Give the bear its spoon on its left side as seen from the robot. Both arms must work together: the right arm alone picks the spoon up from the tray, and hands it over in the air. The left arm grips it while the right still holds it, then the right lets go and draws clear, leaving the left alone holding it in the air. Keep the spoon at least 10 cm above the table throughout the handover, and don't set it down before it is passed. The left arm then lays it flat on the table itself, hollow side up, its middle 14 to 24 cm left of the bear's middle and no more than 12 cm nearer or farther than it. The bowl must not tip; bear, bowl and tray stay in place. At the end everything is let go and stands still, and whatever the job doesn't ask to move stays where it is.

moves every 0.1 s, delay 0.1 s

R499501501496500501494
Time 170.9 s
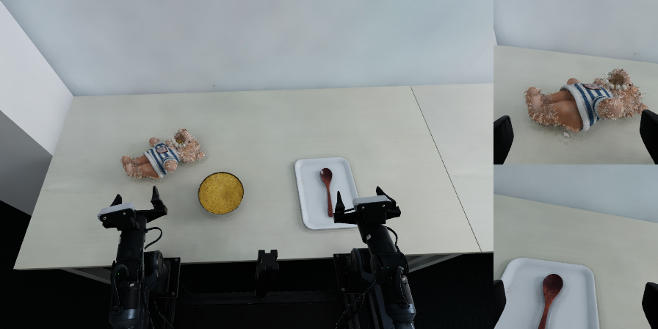C561 R580679332500528596599484505100 L426677331481521596597491521100

R499503502492500502494
R497504505486500503488
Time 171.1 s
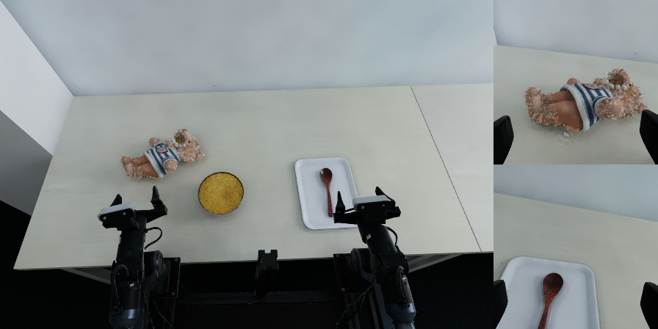C561 R580680332500530595599485505096 L426677331481521596597491521100

R496503507482500504491
R495505509480501505486
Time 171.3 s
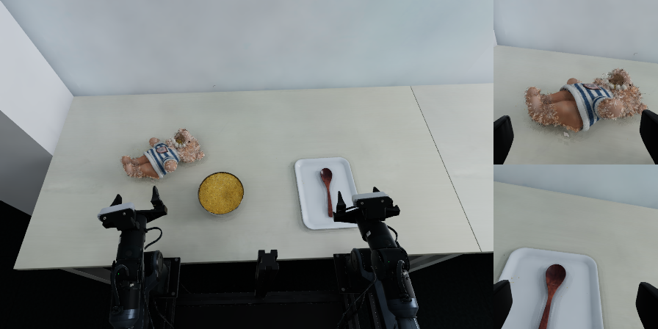C561 R579681333500538593599486506089 L426677331481521596597491521100

R494506510479501505490
R493509511478501506485
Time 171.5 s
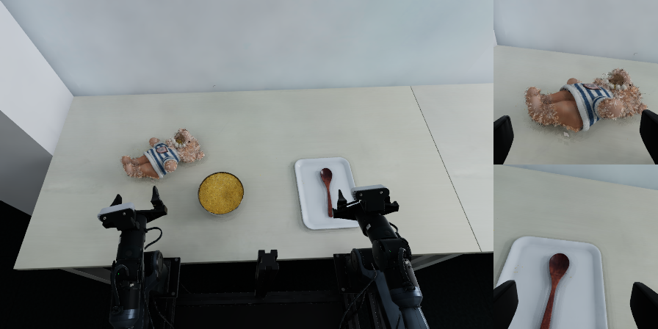C561 R579682334499548587599489507080 L426677331481521596597491521100

R493510512477502506489
R493513513477502505484
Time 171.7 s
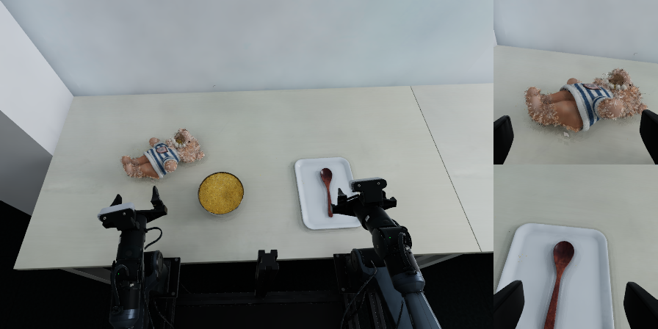C561 R578684336499559580599492508070 L426677331481521596597491521100

R492514513477502505489
R492516513477502504485
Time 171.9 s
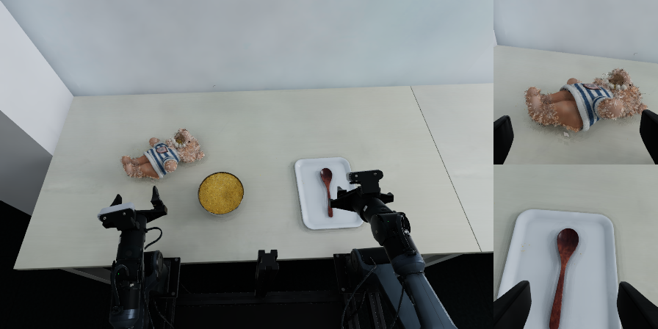C561 R577686338498570572600495507060 L426677331481521596597491521100

R492518514477503504490
R492521514477503504487
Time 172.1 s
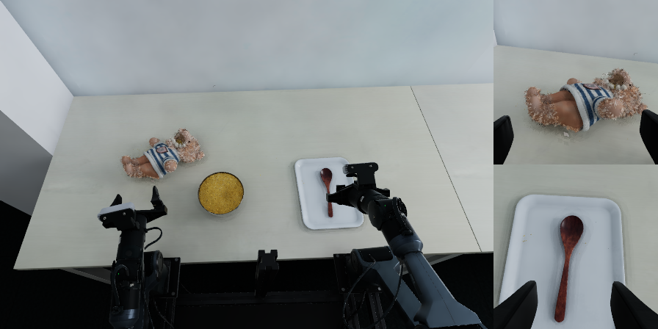C561 R576689340498579562600497507051 L426677331481521596597491521100

R492523513477503503491
R492522511479503503495
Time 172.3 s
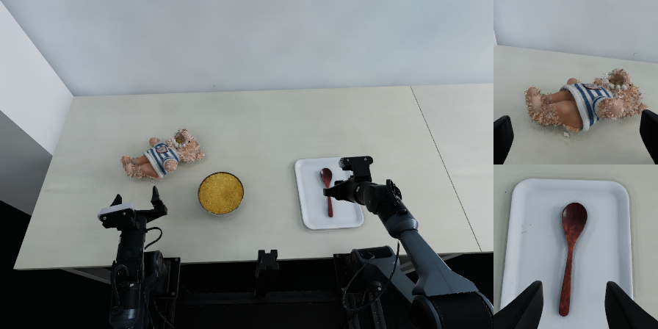C561 R575693342498586551600499505043 L426677331481521596597491521100

R492521510481503502500
R493519507484503502500
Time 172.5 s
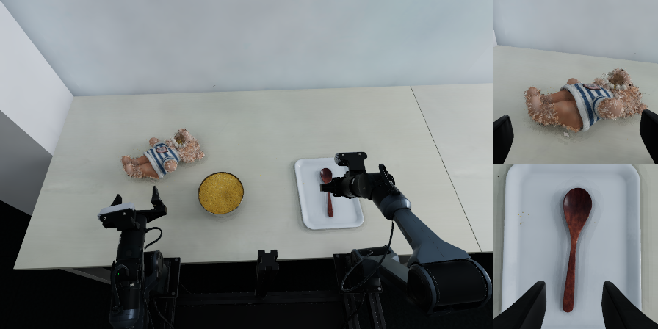C561 R574697344498592540600500504040 L426677331481521596597491521100

R494516506487503502500
R494514505489502501500
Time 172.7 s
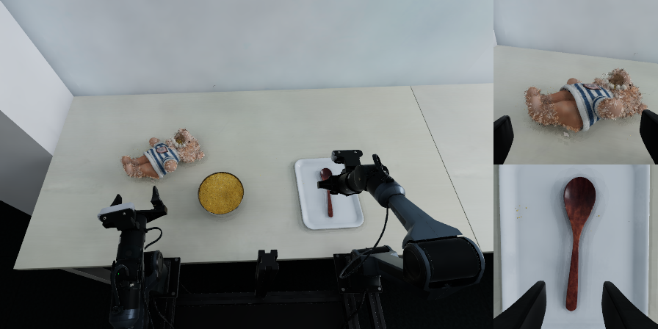C561 R573700345498595531600501502040 L426677331481521596597491521100

R495513504490502501500
R495513503490502501500
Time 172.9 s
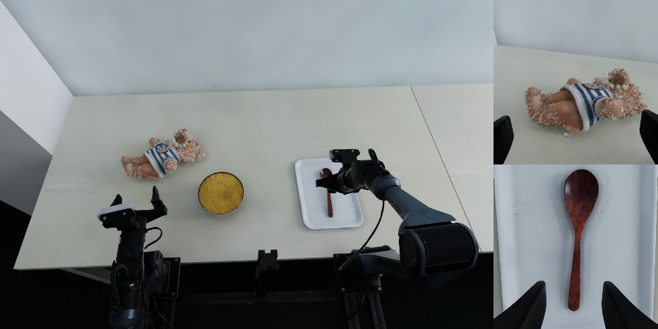C561 R572703346499597526600501501040 L426677331481521596597491521100

R496512503491502501500
R496508502494501501500
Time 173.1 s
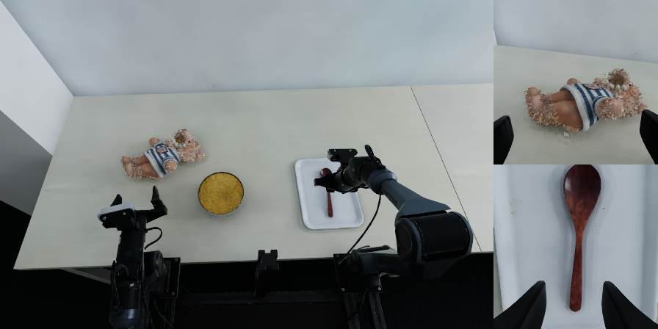C561 R572705346499598521600501500040 L426677331481521596597491521100

R496507501495501501500
R496507501494501501500
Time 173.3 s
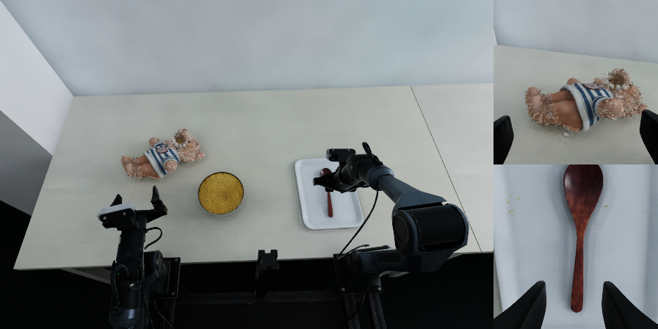C561 R572706346499598518600501500040 L426677331481521596597491521100

R496508502494501501500
R497505501495501500500
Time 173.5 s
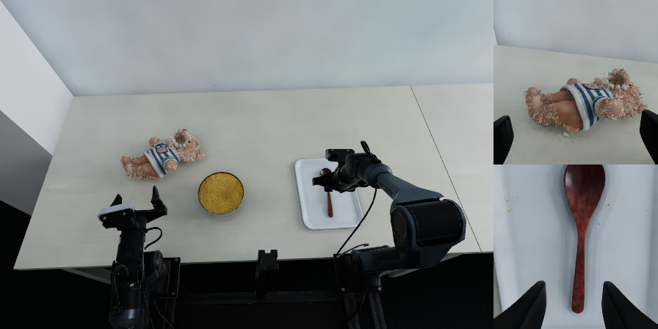C561 R571708347499599516600501499040 L426677331481521596597491521100

R497505501496501500500
R497505500496501500500
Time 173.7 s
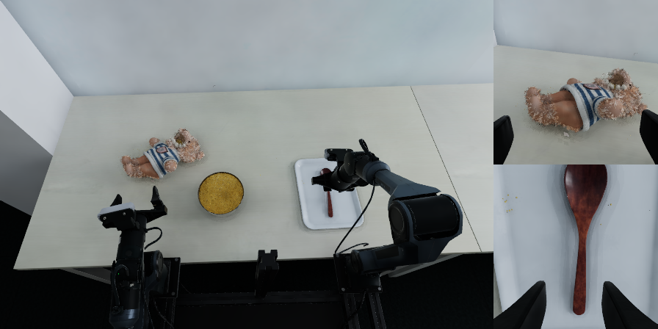C561 R571709347499599514600502499040 L426677331481521596597491521100

R498504500497501500500
R498501500
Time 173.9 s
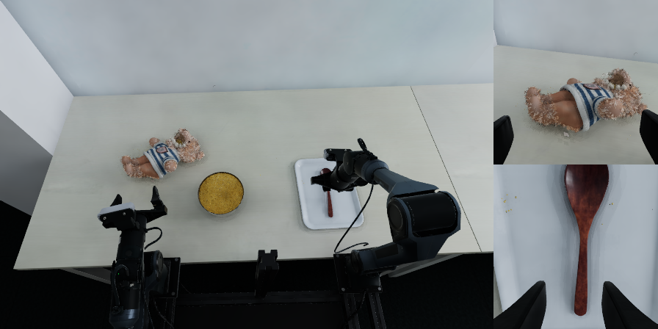C561 R571709347499599512600501498040 L426677331481521596597491521100

hold
hold
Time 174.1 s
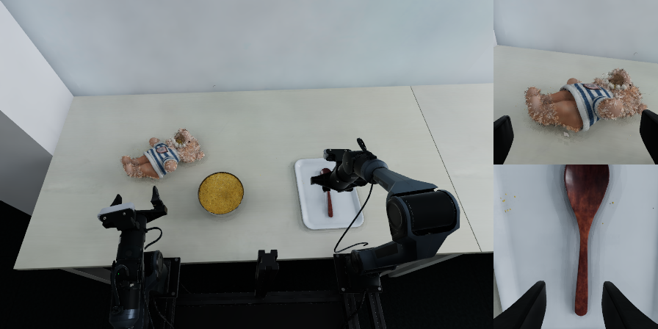C561 R571710347499599512600501498040 L426677331481521596597491521100

hold
hold
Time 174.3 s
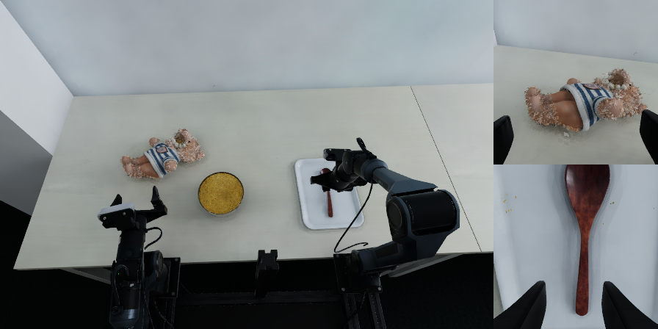C561 R570709347499599511600502498040 L426677331481521596597491521100

hold
hold
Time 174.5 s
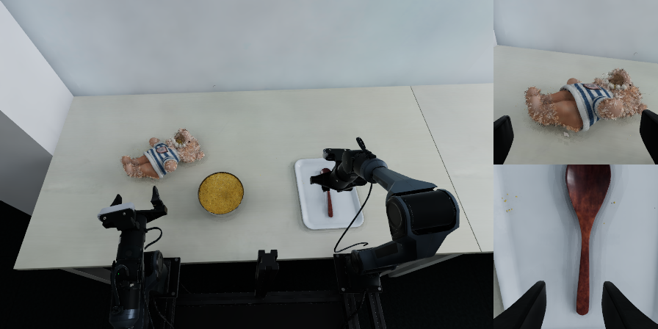C561 R570709347499599511600502498040 L426677331481521596597491521100

hold
R503507504496500500500
